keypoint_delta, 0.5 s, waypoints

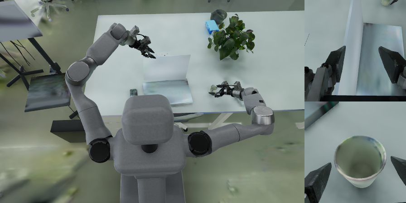R 485 1156 708, -56 64 52, 68 0 73, 88. L 10 864 804, 70 71 11, 19 -5 -98, 50. Camera 1192, 0 89 46, 100 0 0

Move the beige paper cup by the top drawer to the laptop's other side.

R511479490501501498500501499 L501500500499500504501500495
